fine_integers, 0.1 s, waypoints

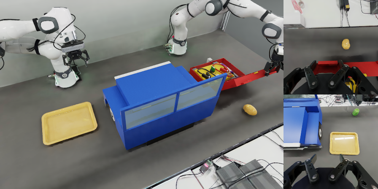R 313 -417 334, 34 0 -94, 0 -100 0, 84. L 770 729 243, 14 0 -99, 0 -100 0, 85. Camera 1335 -459 1077, -64 29 -71, 41 91 0
31330,-41674,33366,-30911,-24,-5480,8428,77042,72902,24253,31325,-33,2125,8500

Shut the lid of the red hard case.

31327,-41658,33359,-30881,-72,-5564,8396,76870,72875,24374,31357,-55,2241,8492
